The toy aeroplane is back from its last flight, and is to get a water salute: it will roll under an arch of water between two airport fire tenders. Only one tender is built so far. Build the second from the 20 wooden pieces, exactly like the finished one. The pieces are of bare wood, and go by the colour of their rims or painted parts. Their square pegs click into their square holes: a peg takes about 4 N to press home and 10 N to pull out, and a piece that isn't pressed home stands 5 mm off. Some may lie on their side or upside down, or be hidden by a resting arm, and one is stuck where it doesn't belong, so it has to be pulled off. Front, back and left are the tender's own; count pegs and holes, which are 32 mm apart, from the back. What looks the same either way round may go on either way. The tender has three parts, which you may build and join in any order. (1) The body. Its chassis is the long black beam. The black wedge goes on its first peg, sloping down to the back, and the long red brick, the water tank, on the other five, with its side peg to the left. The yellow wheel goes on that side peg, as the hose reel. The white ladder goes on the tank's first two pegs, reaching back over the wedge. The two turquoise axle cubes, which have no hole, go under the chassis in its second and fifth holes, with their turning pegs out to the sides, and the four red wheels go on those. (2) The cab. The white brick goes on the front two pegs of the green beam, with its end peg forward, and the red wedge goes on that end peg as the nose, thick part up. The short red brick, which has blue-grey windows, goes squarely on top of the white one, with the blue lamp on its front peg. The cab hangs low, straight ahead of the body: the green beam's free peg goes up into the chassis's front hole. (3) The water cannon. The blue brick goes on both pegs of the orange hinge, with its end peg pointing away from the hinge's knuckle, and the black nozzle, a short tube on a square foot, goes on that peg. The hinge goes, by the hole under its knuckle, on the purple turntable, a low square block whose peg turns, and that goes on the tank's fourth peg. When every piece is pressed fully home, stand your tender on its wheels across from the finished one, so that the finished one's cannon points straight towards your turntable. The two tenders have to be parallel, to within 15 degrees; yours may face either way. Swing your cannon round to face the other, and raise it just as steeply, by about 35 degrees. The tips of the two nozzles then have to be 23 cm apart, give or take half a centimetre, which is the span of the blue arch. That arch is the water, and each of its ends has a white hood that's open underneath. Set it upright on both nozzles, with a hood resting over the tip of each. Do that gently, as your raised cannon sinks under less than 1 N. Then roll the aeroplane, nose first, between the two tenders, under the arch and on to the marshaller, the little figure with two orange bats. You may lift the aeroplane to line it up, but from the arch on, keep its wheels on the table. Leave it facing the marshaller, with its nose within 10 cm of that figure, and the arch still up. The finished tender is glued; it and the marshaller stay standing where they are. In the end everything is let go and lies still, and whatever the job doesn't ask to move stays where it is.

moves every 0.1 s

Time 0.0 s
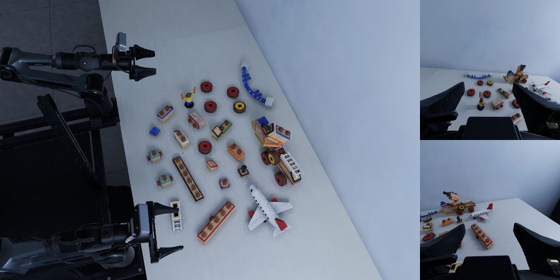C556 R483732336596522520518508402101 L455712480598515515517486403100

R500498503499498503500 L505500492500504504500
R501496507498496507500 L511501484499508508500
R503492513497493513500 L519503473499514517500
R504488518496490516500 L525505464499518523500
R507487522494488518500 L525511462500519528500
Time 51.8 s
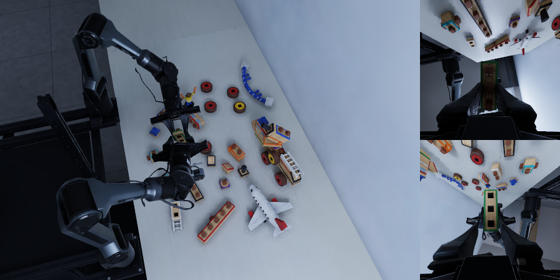C556 R480719405492537592404521483047 L480731409522537410597481516031

R497496483497498497500 L511528524524515485490
R496502489494497492500 L519540536533519481490
R496503495495497493500 L530543552540522478490
R499503497497498496500 L538542561543522477490
R501501499 L548536568544522477490
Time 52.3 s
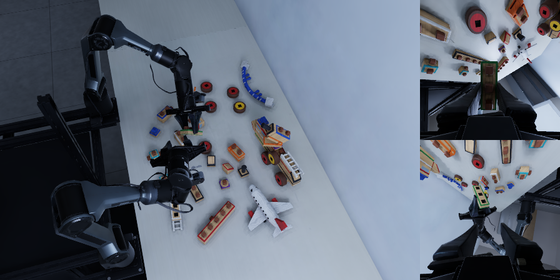C556 R479718401491541591405525480047 L490743426512571430586457472031

L554532571544522476490
L557532567545526476490
L558534561546530475490
L550541551544536477490
L542547543543541480490
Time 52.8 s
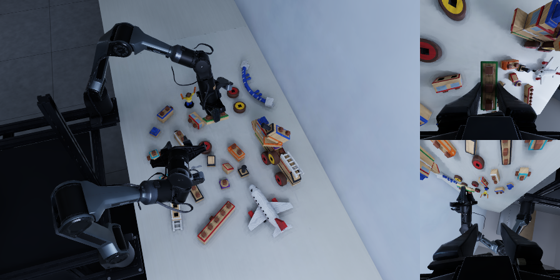C556 R479719400491541591406525479047 L510756451518595474549469418031

L527553533539545485490
L518556528537546488490
L512546518525532492490
L507538510514518495490
L505525504506507497490
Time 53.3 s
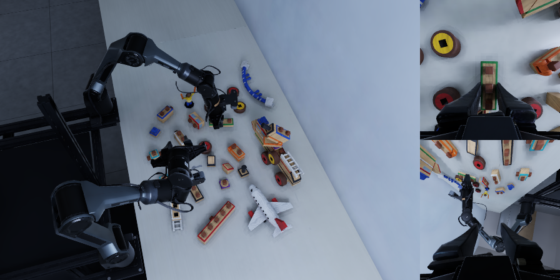C556 R479719400491542591406526479047 L515773458522598499504499400031

L505517501503503497490
L504510500502502498490
L503506500502502498490
L502505500
L502504500
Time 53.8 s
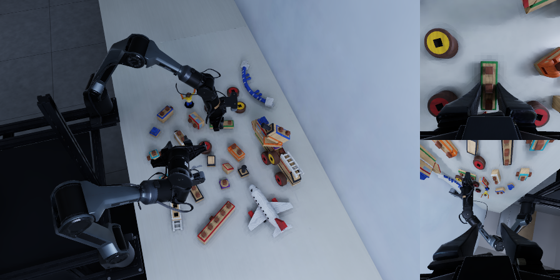C556 R479719400491542591406526479047 L516776458523597500503499400031

L502504500
L502504500
L502503500
L501503500
hold
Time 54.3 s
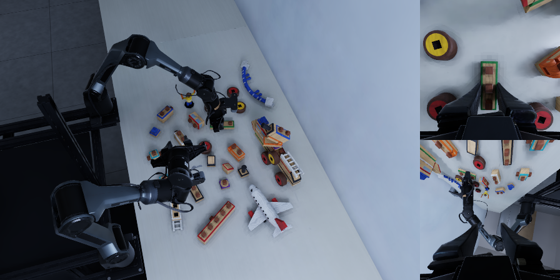C556 R479719400491542591406526479047 L516777458524597501501501400031

hold
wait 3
L500502500
L500505500
L500504500
L500503500
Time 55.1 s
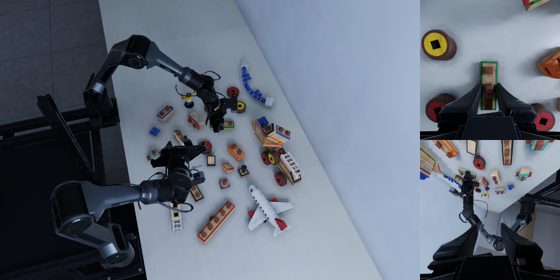C556 R479719400491542591406526479047 L516778458525597501501501400031

L500502500
L500502500
L500503500
L500503500
L500502500
L500502500
L500502500
L500502500
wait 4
R502510496495496493514 L501500500500500500518
R504521493491491486514 L501498500500500499518
R508537485484482475508 L500497500500500500511
R511551479479474467500 L499494500
